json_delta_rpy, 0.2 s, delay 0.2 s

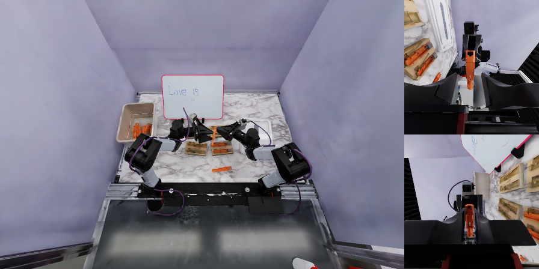R 306 -61 186, 65 76 -2, -1 -1 -100, 22. L 269 -9 187, 19 -98 -4, 3 -3 100, 66. Camera -169 40 957, 49 0 -87, -1 -100 0

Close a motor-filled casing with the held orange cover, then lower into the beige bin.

{"right": {"grip": 0.00}, "left": {"position": {"x": 0.0, "y": 0.3, "z": 0.2}, "grip": 0.78}}
